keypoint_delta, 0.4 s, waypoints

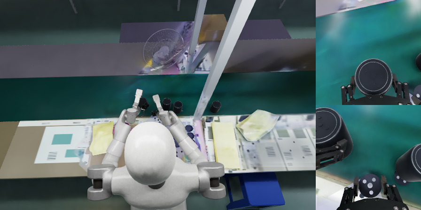R -24 1175 627, -25 75 61, 92 0 38, 44. L -129 1138 678, 17 64 75, 97 0 -22, 70. Camera 1235, -1 86 50, 100 1 0

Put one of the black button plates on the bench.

R598499435524495524518495503 L524531505490502499520502497
